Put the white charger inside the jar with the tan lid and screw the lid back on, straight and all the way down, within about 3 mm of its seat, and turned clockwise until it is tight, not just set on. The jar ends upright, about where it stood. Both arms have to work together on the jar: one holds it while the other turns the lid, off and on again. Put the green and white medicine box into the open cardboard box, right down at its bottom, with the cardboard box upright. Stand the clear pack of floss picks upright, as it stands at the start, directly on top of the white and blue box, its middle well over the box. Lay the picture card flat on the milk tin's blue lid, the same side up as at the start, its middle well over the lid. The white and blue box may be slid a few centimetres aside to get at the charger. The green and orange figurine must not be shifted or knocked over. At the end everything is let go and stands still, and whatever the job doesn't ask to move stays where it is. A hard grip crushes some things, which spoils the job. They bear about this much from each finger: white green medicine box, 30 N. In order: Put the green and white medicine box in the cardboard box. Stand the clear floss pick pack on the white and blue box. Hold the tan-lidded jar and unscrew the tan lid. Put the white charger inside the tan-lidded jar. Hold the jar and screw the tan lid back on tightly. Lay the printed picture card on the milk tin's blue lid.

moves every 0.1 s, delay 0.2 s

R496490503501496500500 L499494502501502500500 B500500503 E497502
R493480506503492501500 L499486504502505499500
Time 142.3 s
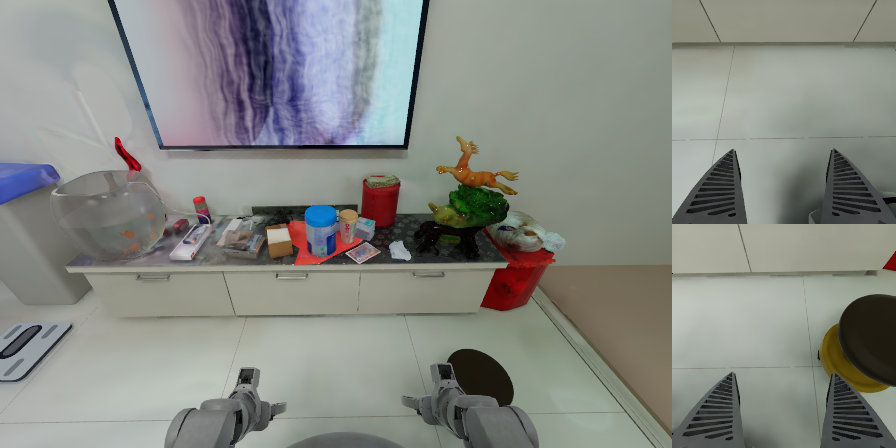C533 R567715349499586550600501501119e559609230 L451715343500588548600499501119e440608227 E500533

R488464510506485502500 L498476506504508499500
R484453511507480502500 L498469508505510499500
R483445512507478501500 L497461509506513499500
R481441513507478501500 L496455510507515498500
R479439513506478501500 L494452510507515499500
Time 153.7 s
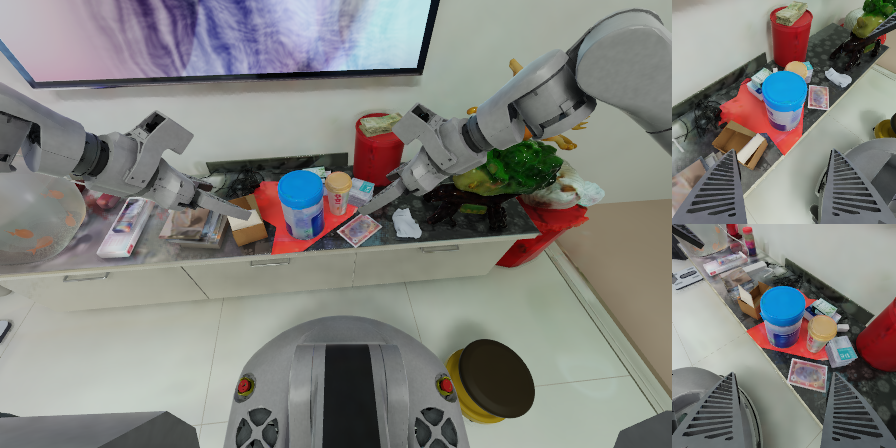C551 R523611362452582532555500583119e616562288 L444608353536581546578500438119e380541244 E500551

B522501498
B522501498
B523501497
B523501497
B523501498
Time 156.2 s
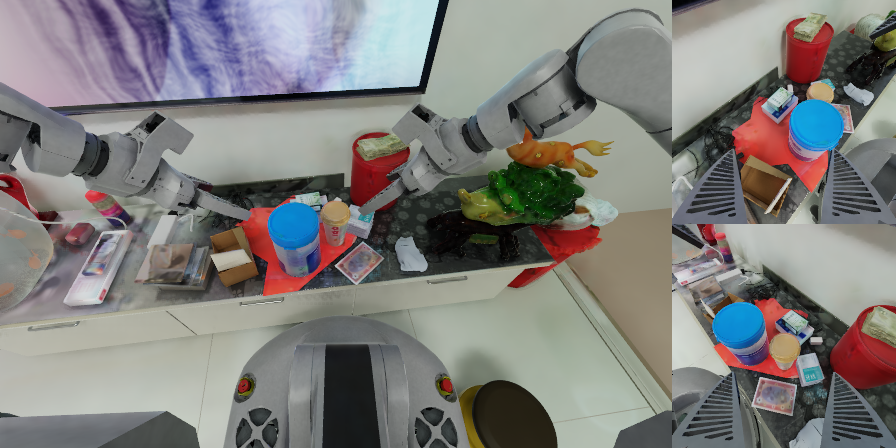C551 R520608361452582532555500583119e614559288 L441605352536581546578500438119e377538243 E500551

B522500498
B522500497
B522500497
B523500497
B523500498
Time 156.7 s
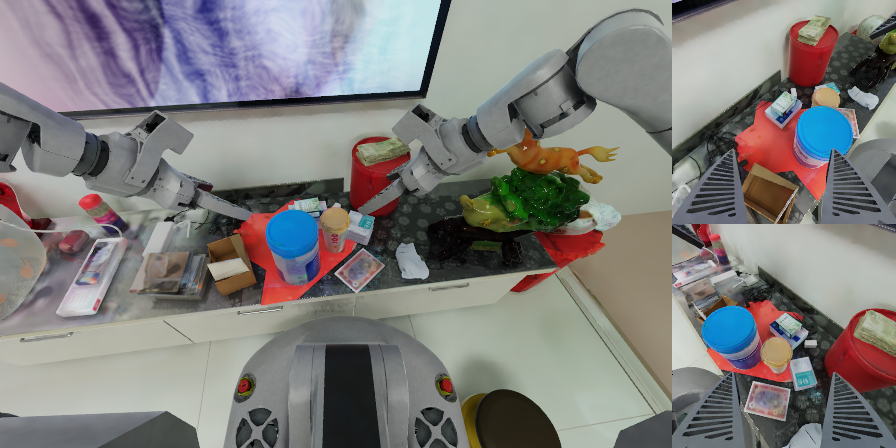C551 R523610361452582531555500584119e617561288 L444607352536581546579500438119e380540242 E500551

B523500498
B518500498
B512499499
B507499500
hold
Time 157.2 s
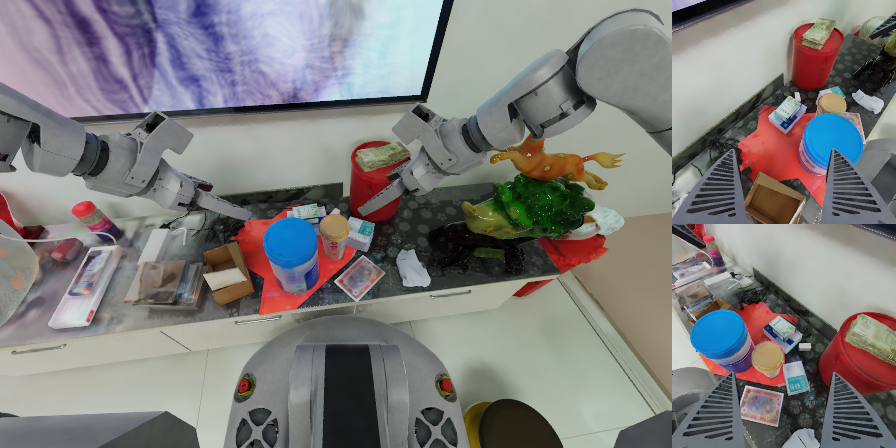C551 R519611363452582532556500583119e612563288 L440608354536581546578500437119e375541245 E500551

hold
hold
hold
L504503505499502500472
L507506510499503500472
L508503517501503501489
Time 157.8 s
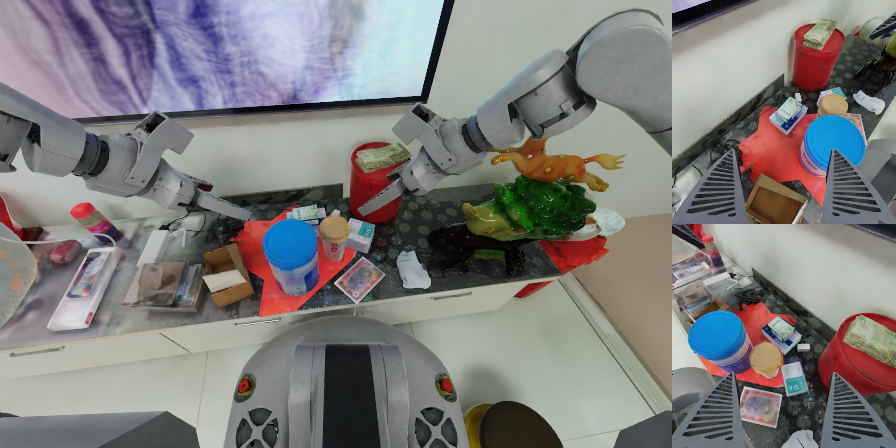C551 R520614361452582532556500583119e612566286 L441613353537582544577499436102e376542246 E500551

L510504519501504501500e502472520
L510502522501504501500e503474523
L508501524502504501500
L510495528503505501500
L511496529503505501500
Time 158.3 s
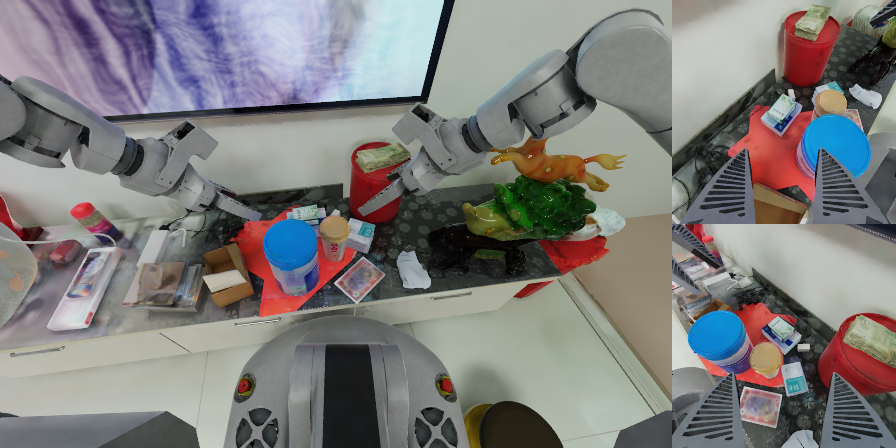C551 R520614361452582532556500583119e612566286 L447620358540583539572498431089e377536256 E500551

L514494530503506500500e506520528
L516501526502507500500
L519507523501507500500
L518507524501508500500
L519509525501509499500
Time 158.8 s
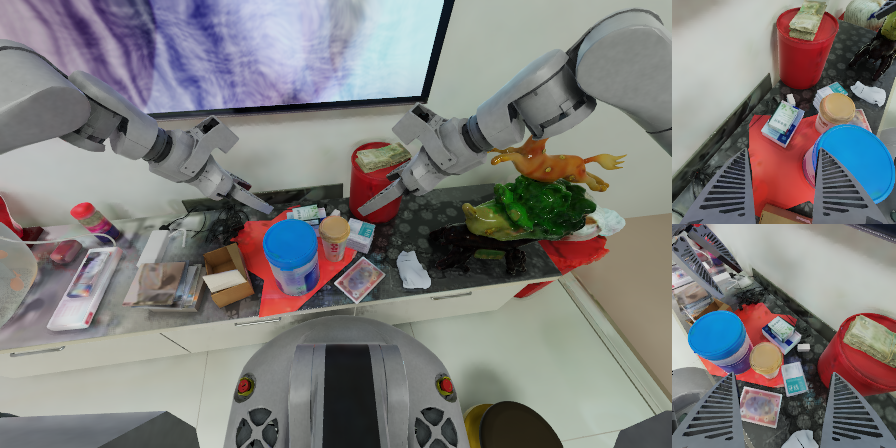C551 R520614361452582532556500583119e612566286 L453626370542584534563500422089e381542272 E500551

L520510526501510500500
L521514525500512501500
L522515525500513500500
L520516524501513500500
L519519521500514501500
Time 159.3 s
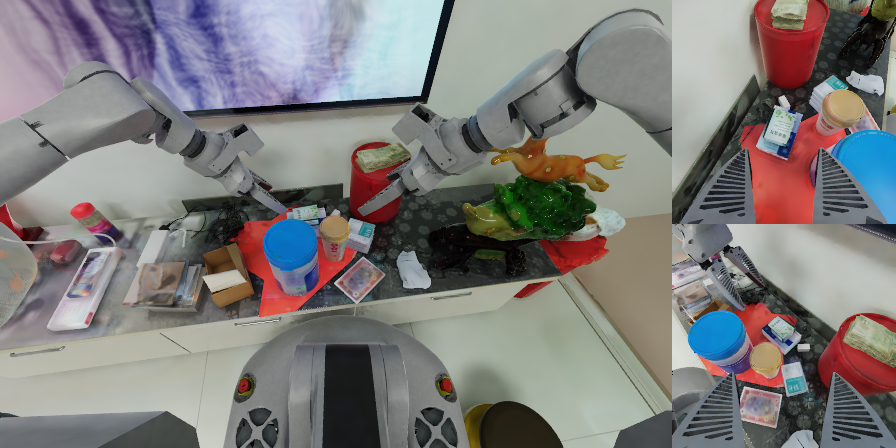C551 R520614361452582532556500583119e612566286 L461636379546586524548499412089e387546285 E500551

L518519517500513501500
L517515516500511500500
L512513511500509500500
L510509509500507500500
L506504505500504500500
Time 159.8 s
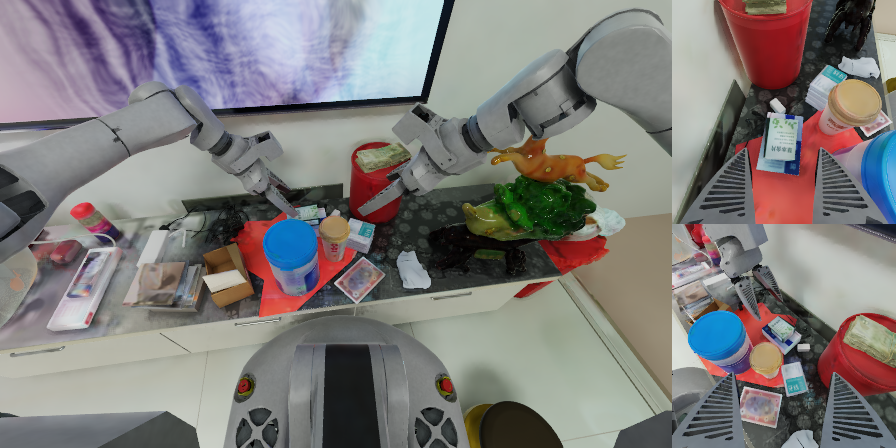C551 R520614361452582532556500583119e612566286 L468647386548587513529499404089e397548298 E500551

L504500502
hold
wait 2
L503509500500501501495
L505518500501501501495
L506524501
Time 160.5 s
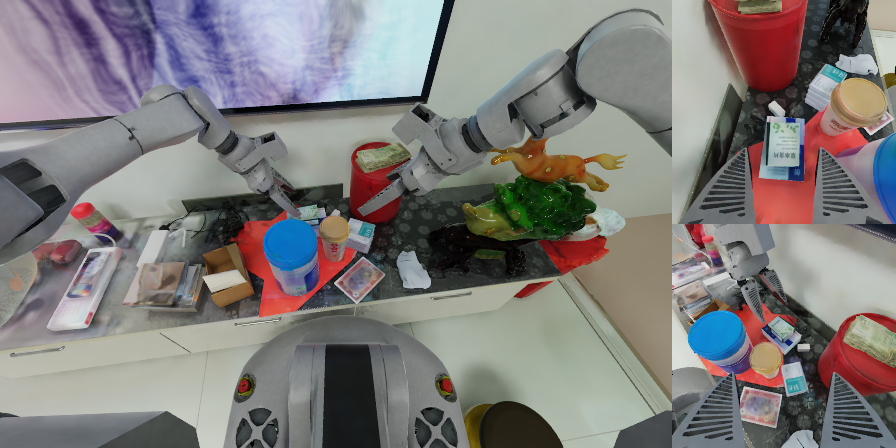C551 R520614361452582532556500583119e612566286 L469649387548587512525499403087e401550301 E500551

L506529500
L506529500
L506528500
L505522500
L505517500
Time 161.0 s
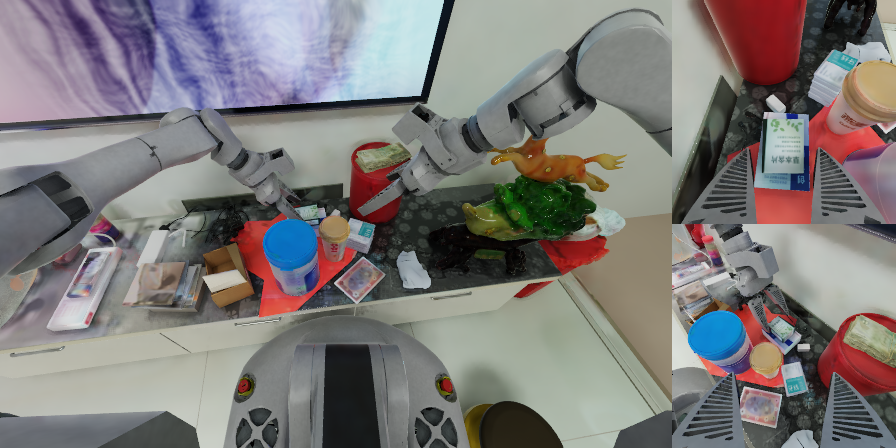C551 R520614361452582532556500583119e612566286 L472662388548587512525500403084e405554302 E500551

L503510500
L501504500
hold
hold
hold
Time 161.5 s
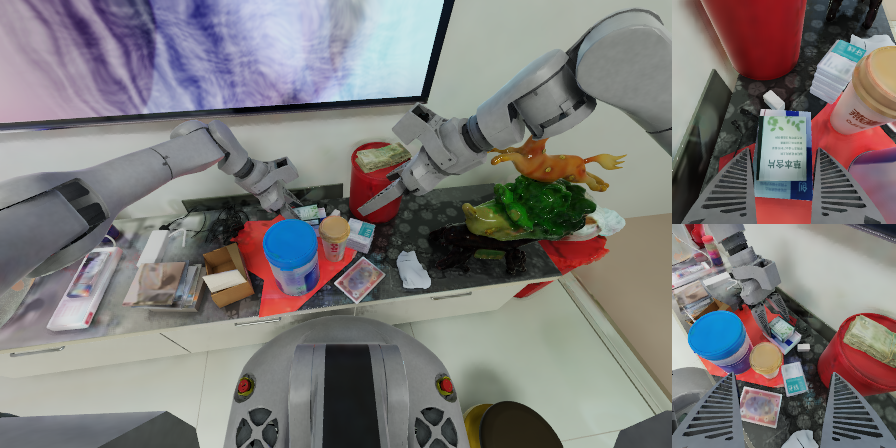C551 R520614361452582532556500583119e612566286 L473666388548587512525500403084e408556303 E500551

L500501500500500500495
L500501500500500500495
L500501500500500500494
L500501500500500500494
L500500500500500500494
L500500500500500500494
L500500500500500500494
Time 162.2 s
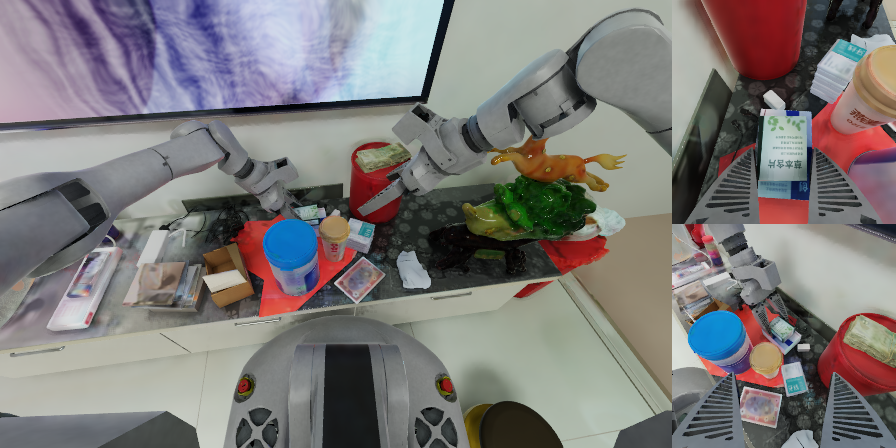C551 R520614361452582532556500583119e612566286 L473666388548587512525500403072e408556303 E500551

L500500500500500500494
L500500500500500500494
L500500500500500500494
L500500500500500500494
L500500500500500500494
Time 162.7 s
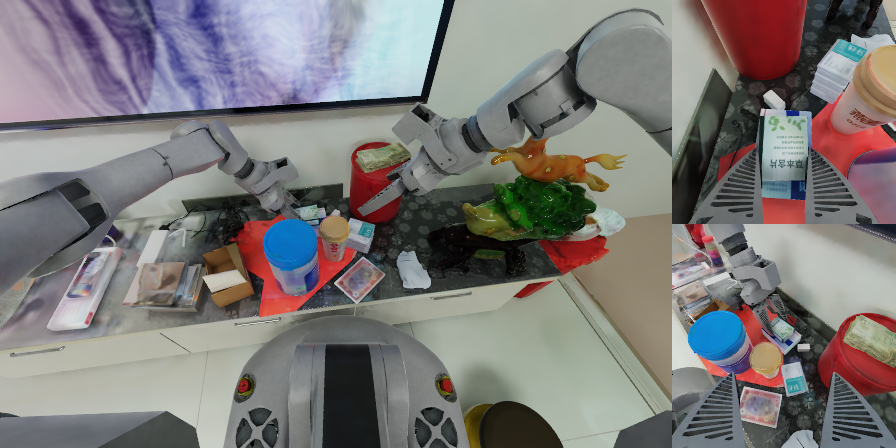C551 R520614361452582532556500583119e612566286 L473666388548587512525500403060e408556303 E500551

L500500500500500500495
L500500500500500500495
L500500500500500500507
hold
hold
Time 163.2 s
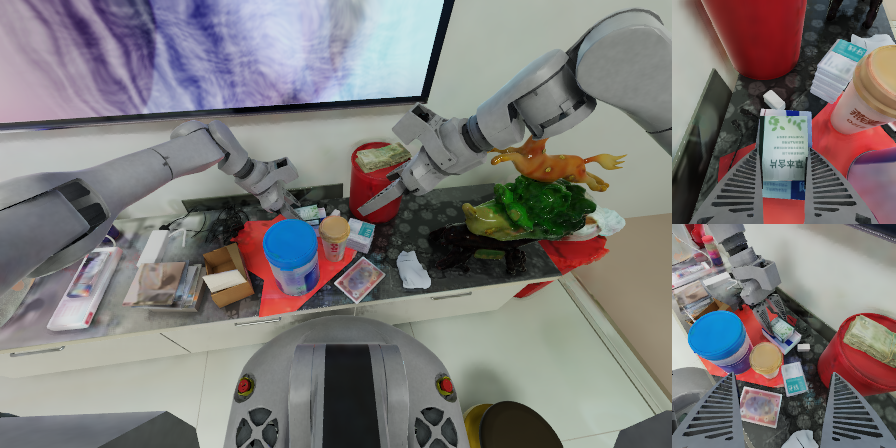C551 R520614361452582532556500583119e612566286 L473666388548587512525500403059e408556303 E500551

hold
R496508502498497497460 L499488499
R493516505497495494460 L499476499
R488526512496491490479 L489462494497498507500
R487535518495488487500 L481454488495497513500
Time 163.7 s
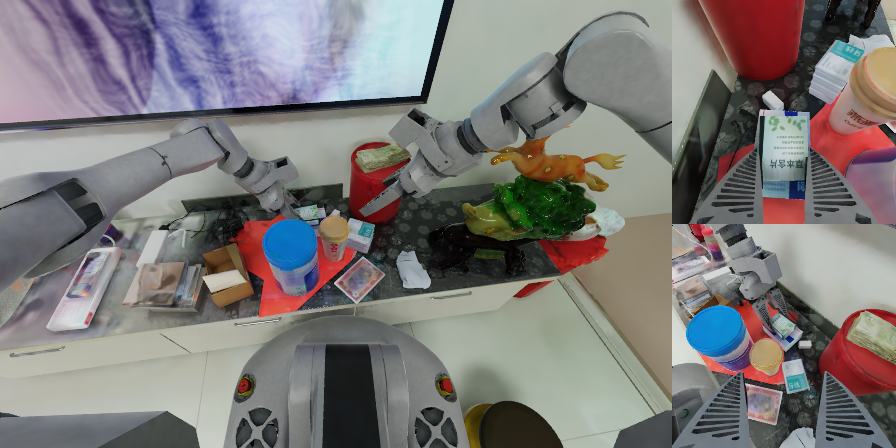C551 R519619360455585528553501585075e609564291 L473662387547587512525500403059e406553304 E500551

R492533522495488487500 L470458483494496518500
R497532523496489488500e474470534 L462466478493495521500
R503526521498491490500e481473525 L457473471493495520500
R506517523500493493500 L454477468494495518500e496461504
R505513514499495496500 L454484467495495516500e494464501
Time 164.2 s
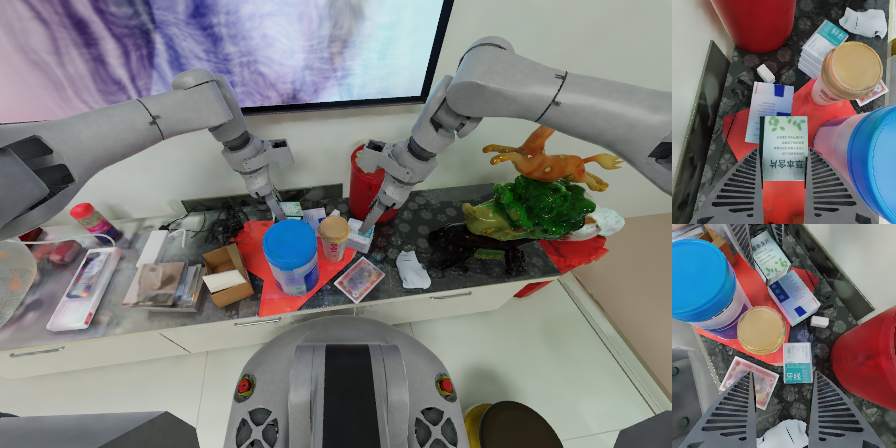C551 R519643366473596510536500593076e598557305 L457647374517599502531496405059e404540305 E500551

R503510508499496497500 L457482474497495514500
R501504504 L462488473497496512500
R498500501 L463492472497497511500
L468494474497498509500
Re500491503 L472495478497498508500e502470501
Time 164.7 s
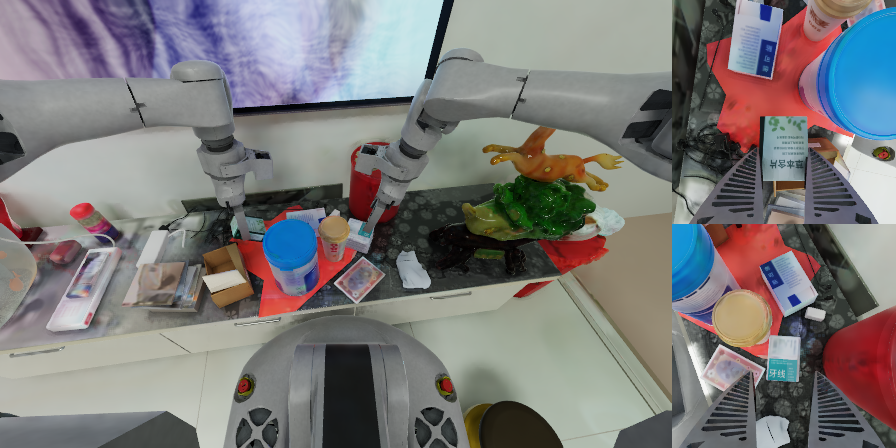C551 R521647370477597508531500595076e594552309 L435644356491599493539497408059e402527306 E500551

Re501489503 L474496479498498508500e510455505
R499495505 L474488488500498508500
L475487491501498508500
L478490490500499507500
L484492493500500505500
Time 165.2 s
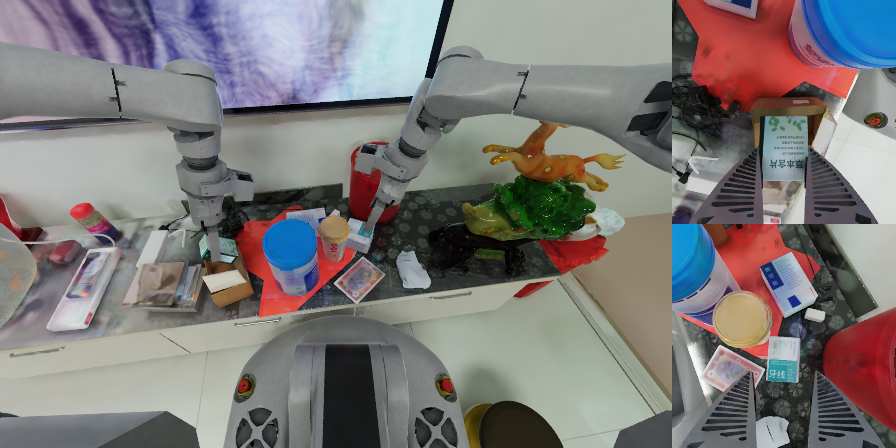C551 R521647371477597508530499595076e594550309 L420645342478596485543496410059e404515306 E500551

L488495491499499504500
L494497495
Re500493502 L500497501
Re500494502
R499497504
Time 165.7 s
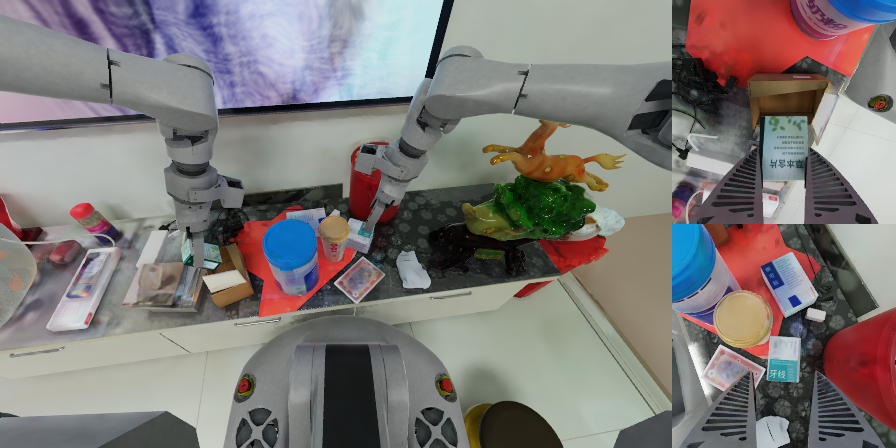C551 R521648369477597507530500595076e594550309 L414643339472595485543498410059e407509307 E500551

hold
R501502499
R501502499
R500501498
hold
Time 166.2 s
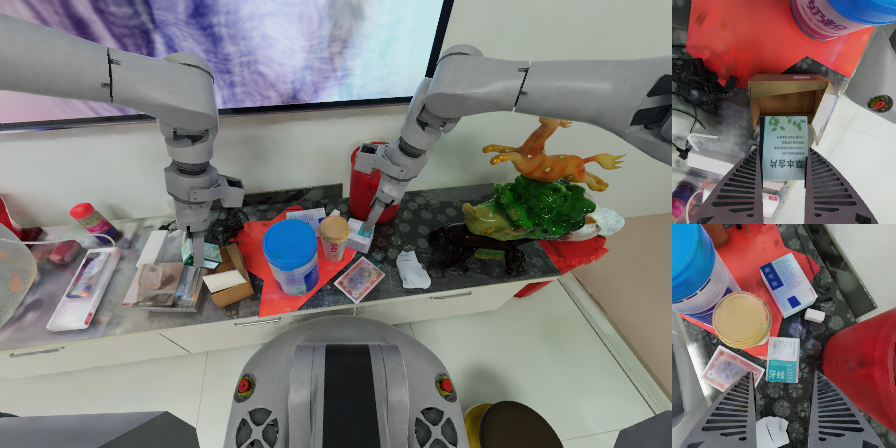C551 R521647371477597508530499595076e594549310 L415643339472595484544498410059e407509307 E500551

hold
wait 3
R499509500 L499510500
R498519501 L498520500
R497527500 L499527498
R496530500 L500530498e507513508
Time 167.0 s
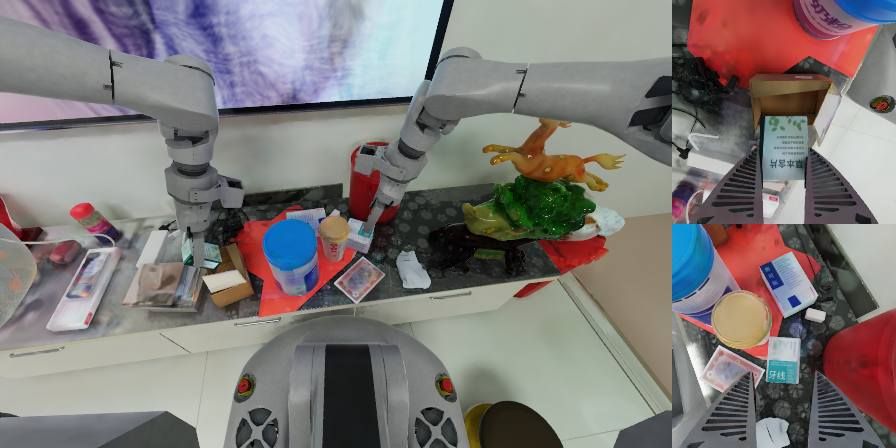C551 R520650371477597508530500595076e594550310 L414646340471595485544499410059e408511308 E500551

R497530499 L503529499e512510510
R497529499 L506524504
R498524500 L509520504
R498519499 L512518503
R499511499 L513517503e519505510
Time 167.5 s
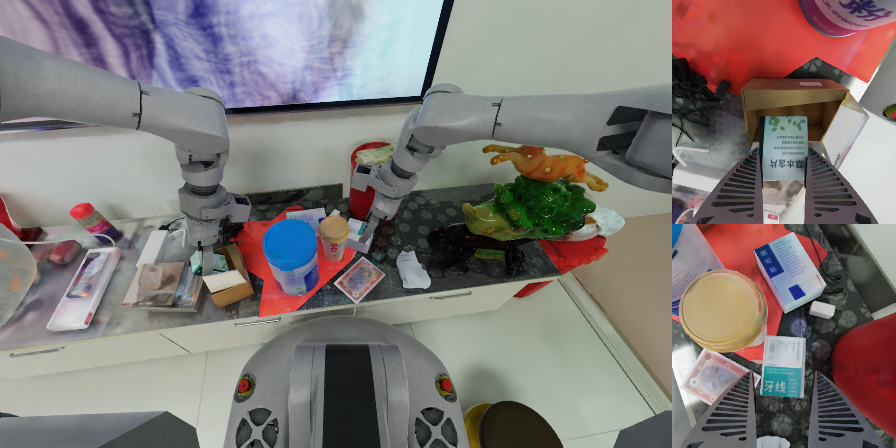C551 R519663371477597508530500595076e591556309 L415658341471595485544499410059e412517312 E500551

R500505499 L512517503e521503511
R501502501 L510513509503501496500
R501502501 L508514506504500493500
L504513499505499489500
L503511498506500485500e462492476
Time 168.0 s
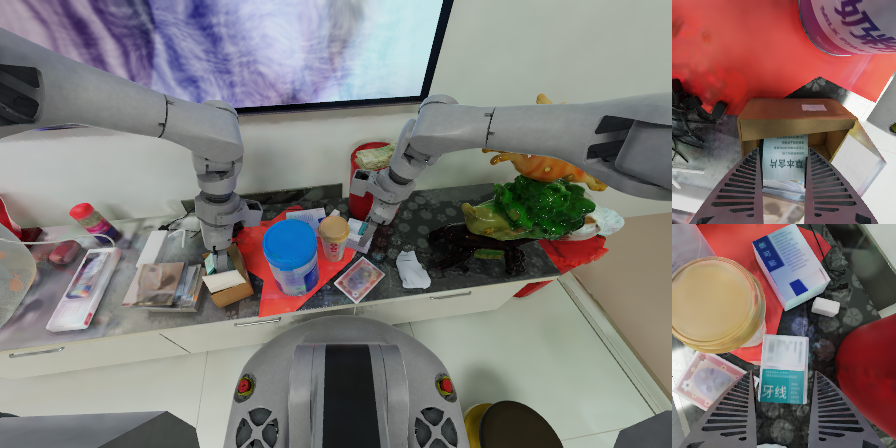C551 R519666371477597508530500595076e590558309 L420666343476596487544499410059e413519312 E500551

L500508499507500484500e458491470
L502504505509500483500
L502504501508500485500
L502504499506499487500
L503502500503500492500
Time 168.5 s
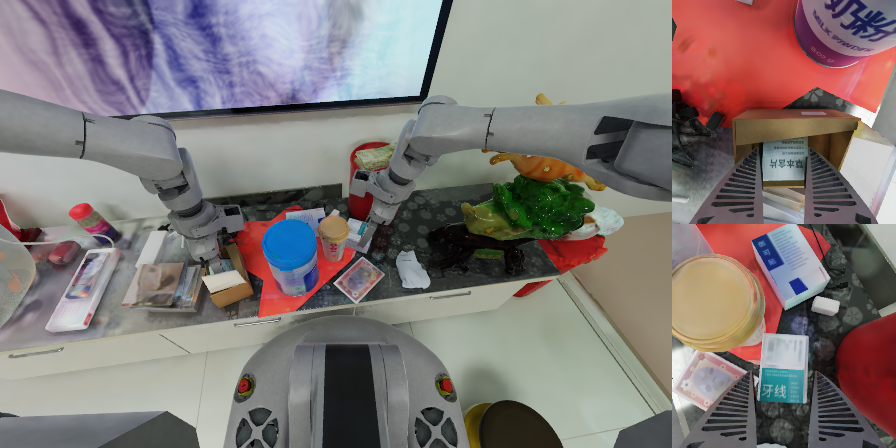C551 R519666371477597508530500595076e590558309 L420670343501600499544499410059e397518301 E500551

L501501500501500497500
hold
hold
hold
R500500500500500500460 L500500499500500500514
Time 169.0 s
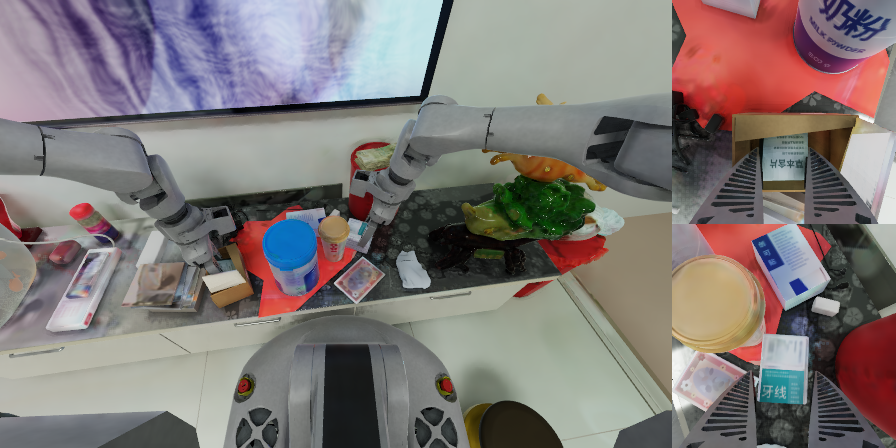C551 R519666371477597508530500595076e590558309 L421671343508600502544498410059e392519295 E500551

R500500500500500500460 L500500499500500500511
R500500500500500500460 L500500499500500500506
R500499500500500500460
R500487500500500500460 L500487500
R500474500500500500460 L499473500
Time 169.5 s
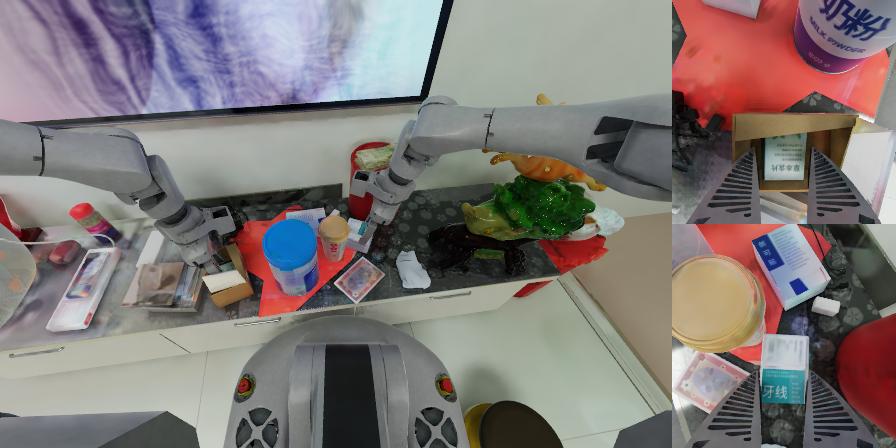C551 R519666371477597508530500595061e589557309 L421671343508600502544498410069e391518294 E500551

R495456507500503500490 L499461502
R490444515500505500490 L499455502
R481442527501510500490 L499454504
R474444535501514500490 L499455504
R470448538500516500490 L499464504
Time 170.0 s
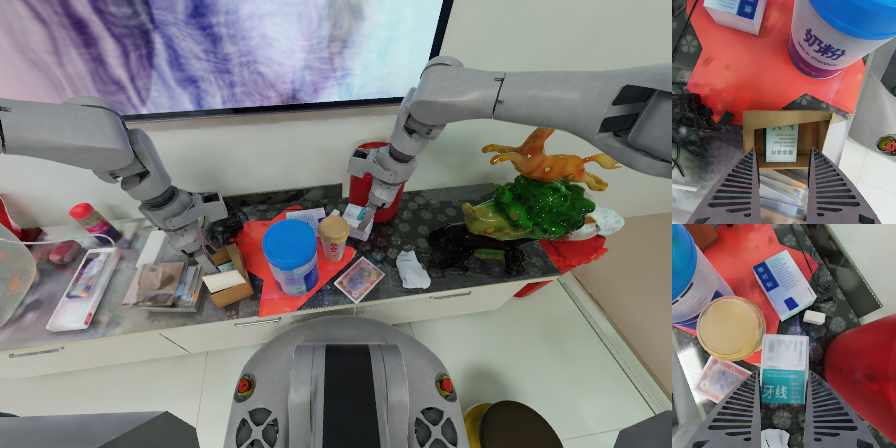C551 R515646376478597509538500593061e584550313 L420653342508600501544497410069e388511288 E500551

R467449538500516500490 L500472504
R463456534501518500490 L500485502
R458462530500520500490e423470504 L500494501
R459482517500519500490
R458495510502519500490
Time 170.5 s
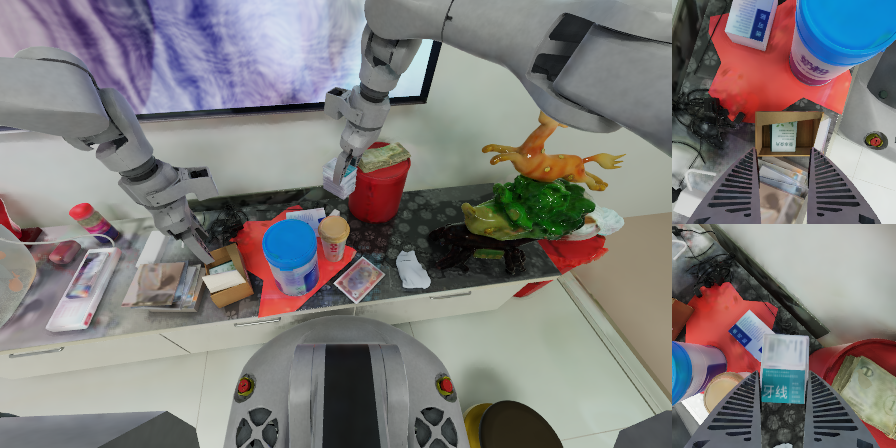C551 R500625393482597514565501576061e557542319 L420642343508600502544498410069e386505283 E500551

R461521491500517500490
R463539480500516500490
R467552471499515500490
R469557469498516500490 Le503493502
R473557471498514500490e491542483 Le504493503
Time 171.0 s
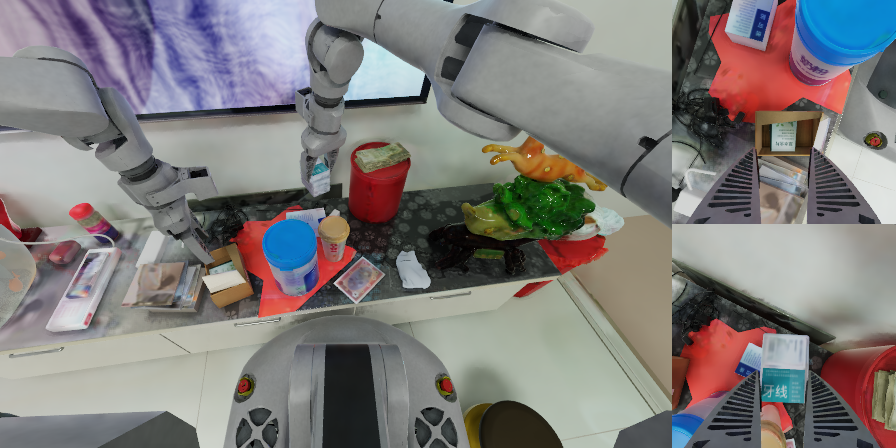C551 R483633393488597522585499553061e533544313 L420642342508600502544498410069e386505282 E500551

R477553472498510500490e492534484 L501497506
R488533487499505501490
R493523494
R498511499
R498500500
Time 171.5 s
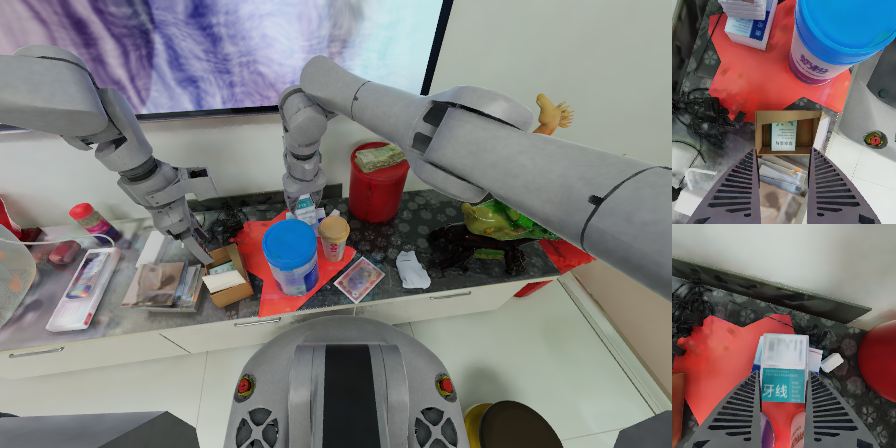C551 R475655384491597521592500540061e529557307 L420642342508600502544498410069e387504283 E500551

R498498500
hold
hold
hold
hold
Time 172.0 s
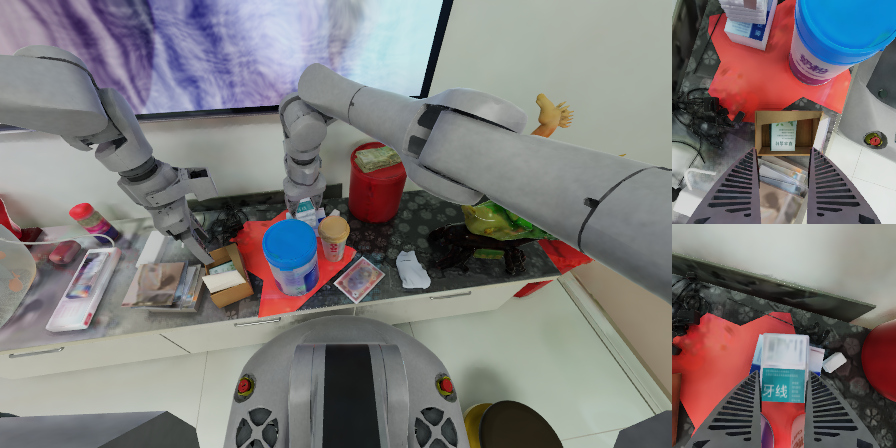C551 R474655384491597522592500540061e528557307 L420642342508600502544498410069e387504283 E500551

hold
hold
hold
R500500500500500500540 L500500500500500500533
R500500500500500500540 L500500500500500500533
R501489499500500500534 L500500500500500500518
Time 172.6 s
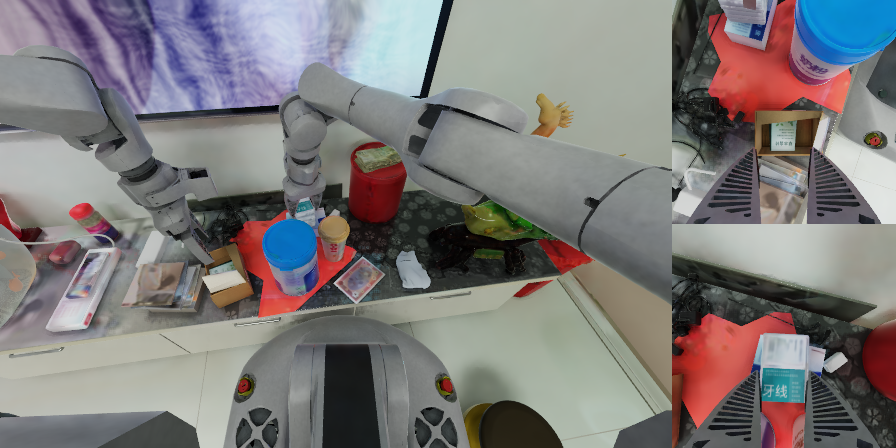C551 R474655384491597522592500540065e528557307 L420642342508600502544498410084e387504283 E500551

R501478498500500500509
R504476496
R506476495501499500500
R510481493504497502500e566501522 L511497502500503500500e507492508
R517483497506497503500e580494523 L521494504500505500500e512489513
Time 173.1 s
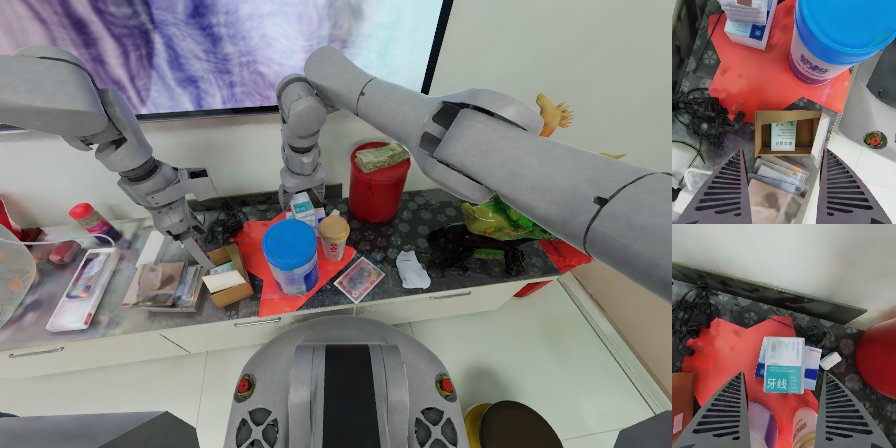C551 R473645382489597521591501540098e539558309 L420642342508600502544498410101e388503285 E500551

R530479500510496507500 L538487511501510501500
R532480496513493510500 L552485512501514501500
R540485484515490513500e607513476 L558488509499517502500
R545487478516488515500e610511458 L560489509499518503500
R548490476518487516500e605512437 L562491510500519503500e541496533
